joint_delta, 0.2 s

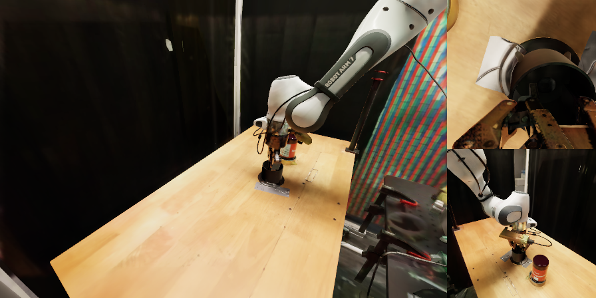R joints 6 28 2 -119 -1 148 -27, 579 89 45, 0 1 -100, -58 82 1, 33. Camera 350 660 472, 56 -67 -49, -77 -64 -1

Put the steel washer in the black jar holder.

R503443498493496446505501
